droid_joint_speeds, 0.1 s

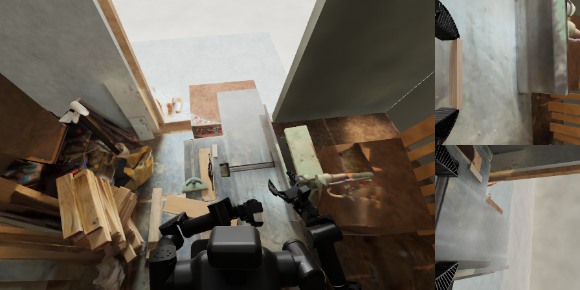R joints 43 -30 -35 -149 -44 30 11, 398 -290 221, 91 33 -26, 34 -94 0, 105. L joints -30 14 -67 -126 14 74 -23, 234 -203 50, 1 -71 -70, -100 -1 -1, 90. Camera 65 43 1181, 49 -3 -87, -8 -100 -1

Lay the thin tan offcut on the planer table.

[0.00, 0.00, 0.00, 0.00, 0.00, 0.00, 0.00, 0.00, 0.06, 0.03, -0.10, 0.22, -0.09, -0.33, 0.05, 0.53]
